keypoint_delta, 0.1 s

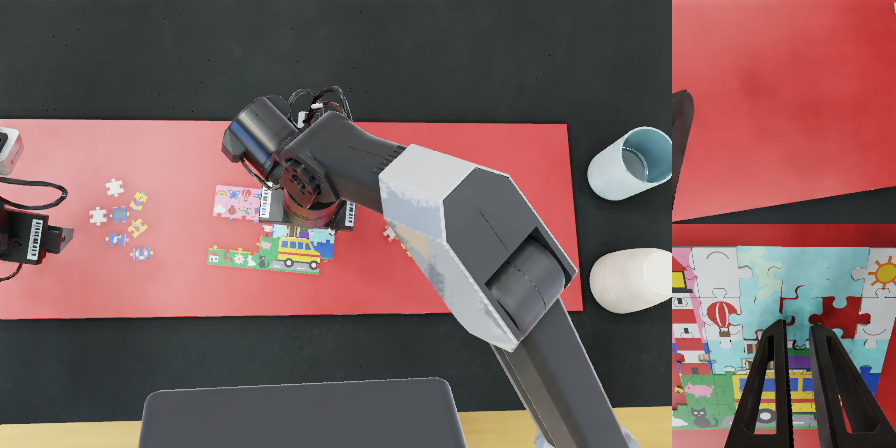R 31 827 172, -1 100 2, 100 1 -8, 13. L -281 769 146, 5 96 27, 99 -1 -16, 95. Camera 852, 8 98 19, 100 -8 0

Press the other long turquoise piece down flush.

R500498500502499501493500502 L500500500500500500500500500
